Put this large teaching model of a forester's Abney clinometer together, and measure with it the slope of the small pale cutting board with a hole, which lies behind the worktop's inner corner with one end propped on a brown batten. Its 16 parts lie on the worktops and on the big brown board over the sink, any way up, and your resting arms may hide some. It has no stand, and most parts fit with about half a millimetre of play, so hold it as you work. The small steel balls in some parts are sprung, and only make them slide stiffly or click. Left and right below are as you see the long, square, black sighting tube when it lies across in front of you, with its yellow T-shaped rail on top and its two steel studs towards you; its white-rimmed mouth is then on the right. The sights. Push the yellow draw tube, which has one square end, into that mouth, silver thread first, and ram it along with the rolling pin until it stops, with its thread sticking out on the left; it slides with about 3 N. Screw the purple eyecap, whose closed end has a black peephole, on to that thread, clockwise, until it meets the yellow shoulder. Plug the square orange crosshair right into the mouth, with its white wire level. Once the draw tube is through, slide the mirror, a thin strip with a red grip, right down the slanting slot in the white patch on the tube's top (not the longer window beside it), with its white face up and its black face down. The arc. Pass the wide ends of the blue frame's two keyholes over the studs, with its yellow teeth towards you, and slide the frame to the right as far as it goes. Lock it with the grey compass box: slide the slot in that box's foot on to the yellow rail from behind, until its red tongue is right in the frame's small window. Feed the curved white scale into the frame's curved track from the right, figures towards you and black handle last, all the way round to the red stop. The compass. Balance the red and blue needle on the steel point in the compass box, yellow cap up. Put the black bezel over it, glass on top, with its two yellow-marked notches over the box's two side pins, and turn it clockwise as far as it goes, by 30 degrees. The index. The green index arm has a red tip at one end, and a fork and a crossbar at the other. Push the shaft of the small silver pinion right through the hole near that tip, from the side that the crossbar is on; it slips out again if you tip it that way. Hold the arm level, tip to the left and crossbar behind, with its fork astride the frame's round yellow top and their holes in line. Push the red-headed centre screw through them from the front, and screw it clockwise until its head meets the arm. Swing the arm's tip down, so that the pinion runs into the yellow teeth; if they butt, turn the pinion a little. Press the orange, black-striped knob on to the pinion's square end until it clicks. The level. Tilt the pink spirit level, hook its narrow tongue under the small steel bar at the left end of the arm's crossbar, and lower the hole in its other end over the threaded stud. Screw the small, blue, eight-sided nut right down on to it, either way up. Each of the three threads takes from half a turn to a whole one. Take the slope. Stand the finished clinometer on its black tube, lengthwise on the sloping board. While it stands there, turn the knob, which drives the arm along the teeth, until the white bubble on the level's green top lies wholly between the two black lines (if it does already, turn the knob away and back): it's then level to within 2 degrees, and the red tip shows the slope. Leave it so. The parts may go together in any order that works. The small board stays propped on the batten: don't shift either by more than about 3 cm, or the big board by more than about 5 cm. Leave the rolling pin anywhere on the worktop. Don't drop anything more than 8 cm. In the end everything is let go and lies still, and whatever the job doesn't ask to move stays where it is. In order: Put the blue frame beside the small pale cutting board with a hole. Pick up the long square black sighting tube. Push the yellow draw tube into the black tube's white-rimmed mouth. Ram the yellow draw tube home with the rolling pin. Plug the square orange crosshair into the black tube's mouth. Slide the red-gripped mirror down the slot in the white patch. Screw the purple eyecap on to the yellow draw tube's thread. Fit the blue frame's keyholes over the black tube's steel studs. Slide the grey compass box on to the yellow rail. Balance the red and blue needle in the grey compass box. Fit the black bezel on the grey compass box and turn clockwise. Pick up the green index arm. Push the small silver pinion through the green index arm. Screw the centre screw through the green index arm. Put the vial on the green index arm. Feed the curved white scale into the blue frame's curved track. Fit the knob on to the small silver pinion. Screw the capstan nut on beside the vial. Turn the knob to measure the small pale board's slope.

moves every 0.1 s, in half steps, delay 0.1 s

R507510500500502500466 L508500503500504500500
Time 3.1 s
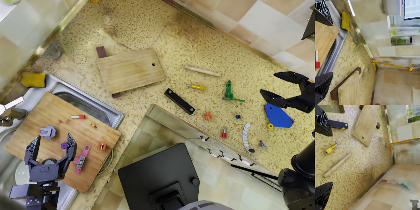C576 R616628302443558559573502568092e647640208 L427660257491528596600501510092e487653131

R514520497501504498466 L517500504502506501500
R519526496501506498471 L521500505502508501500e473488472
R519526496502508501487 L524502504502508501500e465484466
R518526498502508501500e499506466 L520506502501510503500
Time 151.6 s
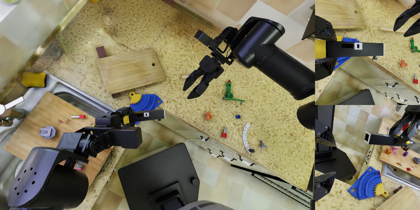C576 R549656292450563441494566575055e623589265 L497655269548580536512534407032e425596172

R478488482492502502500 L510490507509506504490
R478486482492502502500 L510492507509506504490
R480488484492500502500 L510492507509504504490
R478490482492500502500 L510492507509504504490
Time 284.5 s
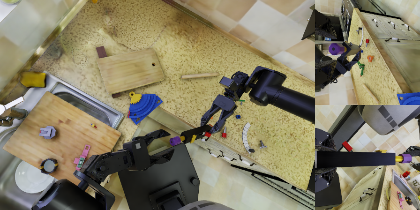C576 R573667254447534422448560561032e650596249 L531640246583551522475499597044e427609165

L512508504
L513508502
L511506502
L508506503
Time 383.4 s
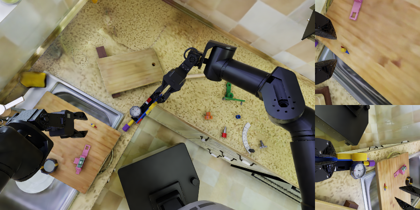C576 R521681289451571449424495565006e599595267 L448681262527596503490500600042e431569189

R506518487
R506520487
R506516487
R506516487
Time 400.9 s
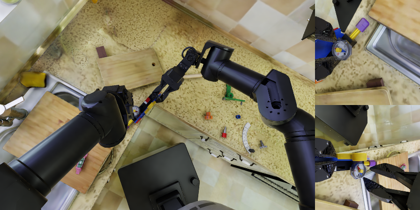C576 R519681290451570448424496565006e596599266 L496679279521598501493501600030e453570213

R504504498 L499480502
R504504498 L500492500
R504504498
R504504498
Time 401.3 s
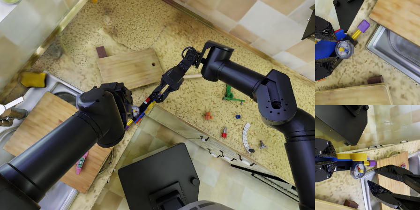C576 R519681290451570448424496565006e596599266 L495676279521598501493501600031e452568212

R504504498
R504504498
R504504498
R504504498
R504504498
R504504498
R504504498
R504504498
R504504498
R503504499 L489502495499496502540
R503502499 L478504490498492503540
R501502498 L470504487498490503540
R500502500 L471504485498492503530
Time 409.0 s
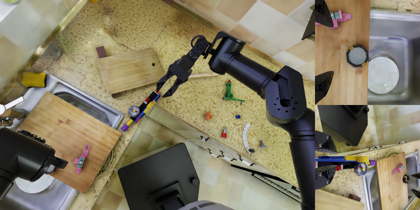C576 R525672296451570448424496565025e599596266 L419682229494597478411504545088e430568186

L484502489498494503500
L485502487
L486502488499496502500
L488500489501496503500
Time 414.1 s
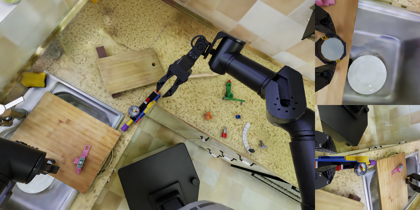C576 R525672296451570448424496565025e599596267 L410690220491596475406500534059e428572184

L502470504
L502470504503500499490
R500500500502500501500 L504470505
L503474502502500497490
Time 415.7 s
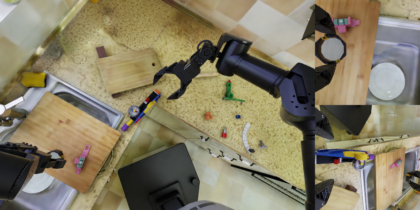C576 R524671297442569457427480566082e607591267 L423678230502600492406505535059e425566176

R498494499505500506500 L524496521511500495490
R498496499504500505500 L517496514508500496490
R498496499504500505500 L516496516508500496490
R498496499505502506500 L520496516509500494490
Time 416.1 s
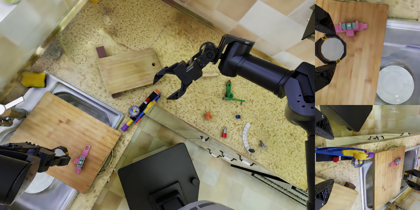C576 R523670297439568459428475565082e609590267 L427677233505600497407505535059e425567174

R498494499507502507500 L524494519509500494490
R499494497505500506500 L524494519509498494490
R498494496505500506500 L524494521511500495490
R497496498507502507500 L522496520511500495490
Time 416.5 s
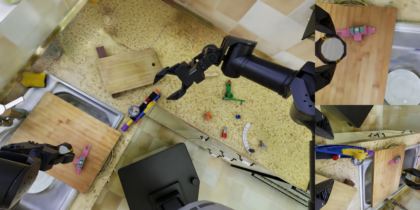C576 R523669297436567463430469565082e612589267 L431676237508600503407506536059e424567172

R499494497507502507500 L525496520509500494490
R499496497 L517498514506500495490
R499494497504500505500 L518496513508500496490
R498494496505502506500 L520496514509500494490
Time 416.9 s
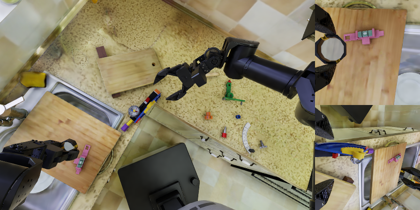C576 R523668297433566466432464564082e615587267 L435676240511599509407507536059e424568170

R498494496505502506500 L525494517509500494490
R498494496505502506500 L525494517509498494490
R498494496507502507500 L526496518509500494490
R501494496508502506500 L525496517509500494490
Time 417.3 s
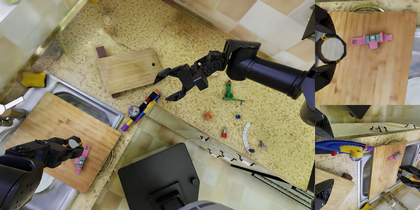C576 R522667296429564470435458563082e617586266 L440674244515598515407509536059e423569168

R499492494507502505500 L525494517511500495490
R499494497 L518496513508500496490
R499494497504502505500 L518496513506500495490
R498494496507502507500 L521494515508498496490
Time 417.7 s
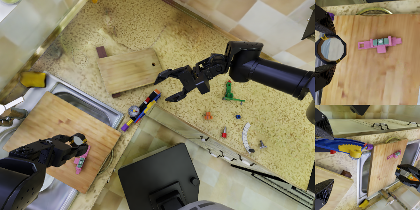C576 R522666296427563473437453562082e620584266 L444674247518596520408509537059e422570167

R499494494508502506500 L526494515511498495490
R499494494507502505500 L526494515509500494490
R499492494505502506500 L526494515509500494490
R499492494507502507500 L525492517511500495490
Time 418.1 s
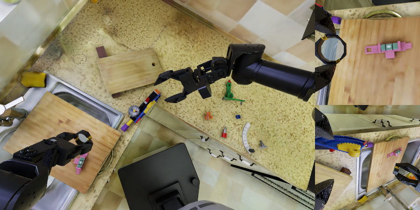C576 R521665295424561477440448560082e623582265 L449672250521594526408510537059e422571165

R499492494508502506500 L526494515509500494490
R499494494505502503500 L518496513506498495490
R499492494504502505500 L518494513508498496490
R499494494507504505500 L521492512509500497490
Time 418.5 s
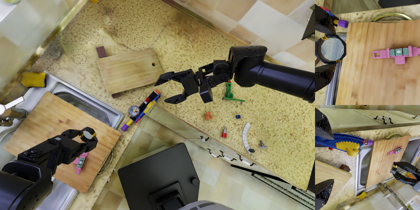C576 R521664294422559481443443559082e626581264 L454671253524592532408511538059e422572164

R499492494508504506500 L527492514509500494490
R497490491507502507500e523500491 L526492515509498494490
R498492492505502506500e523502491 L524492514509498494490
R497490491505502506500 L525492513509500494490
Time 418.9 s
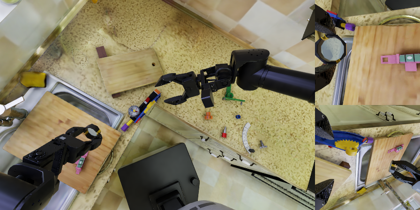C576 R521662293419557486446438557082e630580263 L459669256527588538408512538059e421573163

R497490491508502506500 L526492515511500495490
R496490495507502505500 L519494511507498497490
R497490493507504505500 L520494509507498497490
R498492492508504506500 L523492513508500496490
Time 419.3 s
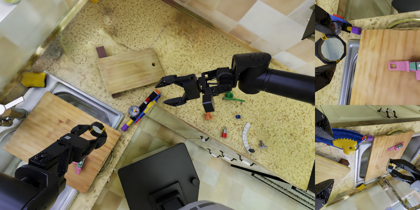C576 R521661292417555490449434555082e633580262 L463668258528586543408512538059e421574162

R499490487507502507500 L525490513509500494490
R497490491505502506500 L524490514509498494490e497516491
R498490492507504505500 L525490513509498494490e498518492
R498490492508504506500 L527490514511498495490
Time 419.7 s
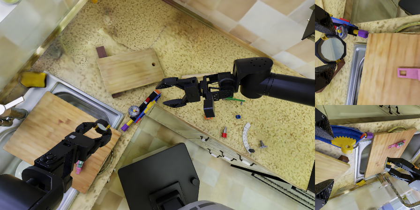C576 R520660291415553495453429552082e636579260 L468667261531582548408512538059e421575161

R498490489508502506500 L526490515511500495490
R498492492507502505500 L520494509507500497490
R498490492507502505500 L518492510507498497490
R500490490507504505500 L524490511508498496490
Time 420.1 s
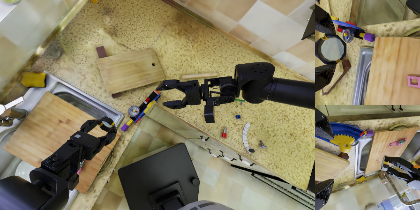C576 R520658290414550499456425549082e639578259 L472665263533578553408512538059e421577160

R498490489508504506500 L526488511509500494490
R497488486508504506500 L525490510509500494490
R499488487508504506500 L524490511509498494490
R499488487507502507500 L524490511508498496490
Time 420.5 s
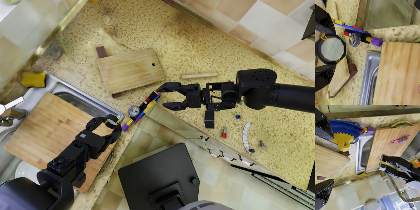C576 R520657288412548505460421546082e642578257 L478663266535574558409513539059e421578160

R498490489507502507500 L525490513509498497490
R498492492505502503500 L520492509507500497490
R499492487505504503500 L523492506507500497490
R500490490507504505500 L524488511508498496490
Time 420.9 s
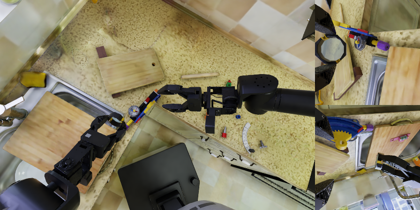C576 R520655287411544509463418543082e645578255 L482661268536570562408513538059e421579161

R499488484508502506500 L529488510509500494490
R498488489508504506500 L528488509509500494490
R497488486508504506500 L528488509509498497490
R497488486508504506500 L528488509509498497490
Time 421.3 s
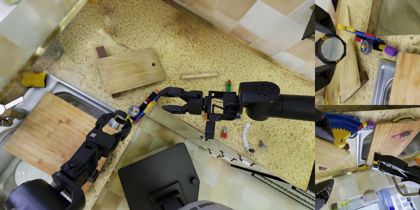C576 R520653285410541514467414539082e647579254 L487659270537565566408514538059e421580161

R499488484508504506500 L529488510509500494490
R499490487504502505500 L520492506505500496490
R499490487504502505500 L520490506507500497490
R500490490508504506500 L525486510508498496490
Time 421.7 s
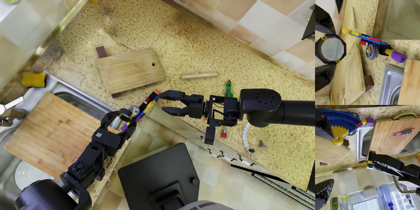C576 R520651283409537519471411535082e649579252 L492656272538560571409514538059e421582163

R501490484508504506500 L528486509508498496490
R501490481507504505500 L529486508508500496490e501518506
R500488483507504505500 L528486509511500495490e502520504
R500488483508502506500 L528486509511498495490
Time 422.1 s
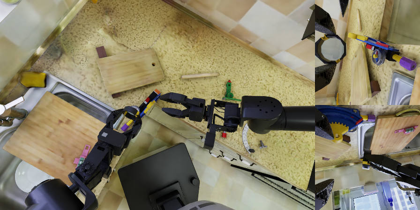C576 R520649281409533523474408531082e651580251 L496654274539555574409514538059e421583164

R500490486508504506500 L526488508508498496490
R501494488504502505500 L521492505505500496490
R499492484504502505500 L520490506508500496490
R502490487507504505500 L522486508508498496490
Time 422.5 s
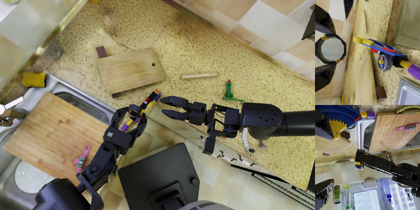C576 R520647280408529528478406526082e652581249 L501651276540549578408515537059e422586166

R501488481507504505500e511514491 L525488505506500495490
R500490486505502506500 L524488504508500496490
R499490487504502505500 L518490505507498497490
R501490491505504503500 L519492504505500496490
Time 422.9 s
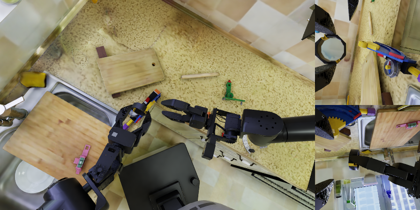C576 R520646278408526530481405523082e653583248 L504649277540545580408515537059e422587168

R501488488505502503500 L518490505
R501492488502502504500 L514490505504500498490
R501494491502502504500 L513490506507498497490
R500494490503502502500 L513492502
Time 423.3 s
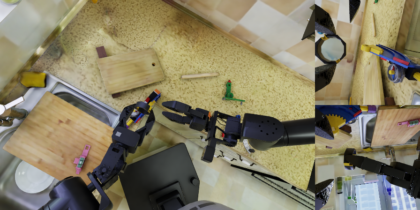C576 R520644276408523533483404521082e654583248 L507647278540541582409516537059e423588170

R500496493 L512496501
R500494490502500504500 L509494501504500498490
R500494493 L508494503
R500496493503502502500 L508498503
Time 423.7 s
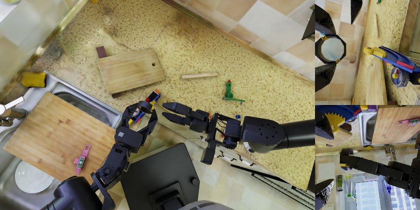C576 R520643275408521534485403519082e654584248 L509646278541539583409516537059e423589171

R502496494 L508496503501500498490
R500496490 L508494503504498498490
R500496493501500503500 L505494503
R501494496 L509496501
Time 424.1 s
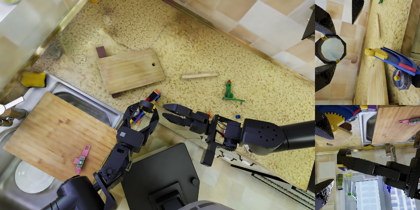C576 R520643275409520535486403517082e654584248 L510646279540537584408516537059e423590172

R500496493503502502500 L508494503502500497490
R502494494 L509494501
R500496490 L506496502
R500494493501500503500 L505494503503500499490
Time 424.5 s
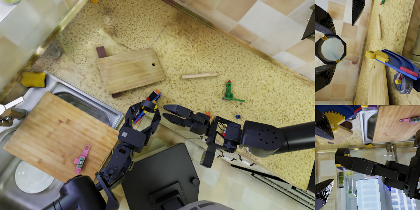C576 R521642274409519537487402516082e654585248 L512645279541536584409517537059e424590173

R499494494 L507494505
R499496494503500502500 L506496502503500499490
R501496496 L503496502e501510498
R499498494
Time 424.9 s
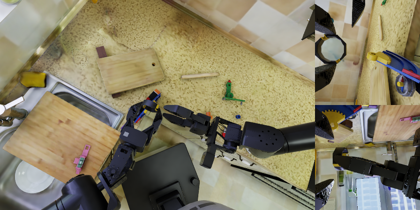C576 R521641274409517537487402515082e654585248 L513644279541535584409517537059e424591174

R499498494
R499498497 L496500502
L496500499
hold
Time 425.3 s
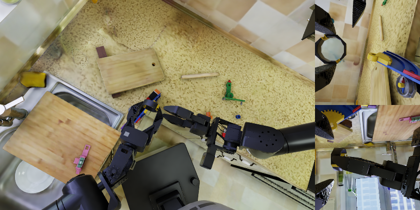C576 R521641273409517537488402514082e654585248 L513644279541535584409517537059e424592173

hold
hold
hold
R491502503500500500494
R483504507500500500494
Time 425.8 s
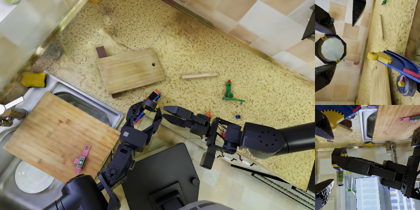C576 R520641274409517537488402515081e653585249 L513644279541535585409517537059e424592173

R479502510500500500495
R484500509
R485500507
R485502507
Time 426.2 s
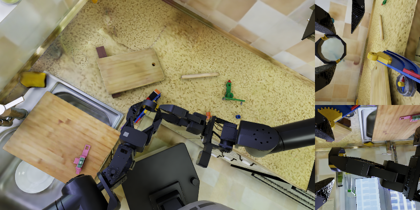C576 R517642275409517537488402515076e650585251 L513644279541535585409517537059e424592173

R485502507
R485502507
R488500506
R488500506
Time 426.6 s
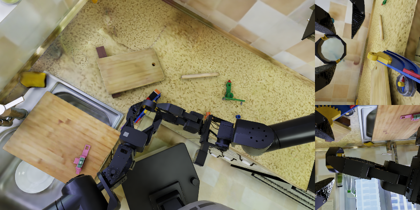C576 R515642276409517537488402515076e647586253 L513644279541535585409517537059e424592173

R489500505
R491500506
R492500504
R492500504
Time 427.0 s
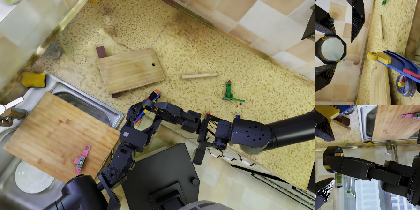C576 R513643277409517537488402515076e646586254 L513644279541535585409517537059e424592173

R491500503
R492500504
R492500504
R492500504
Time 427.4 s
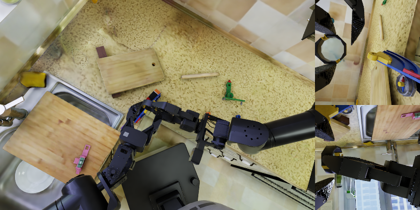C576 R512643277409517537488402515076e644586255 L513644279541535585409517537059e424592173

R491500506
R494500505
R494500505
R493500503
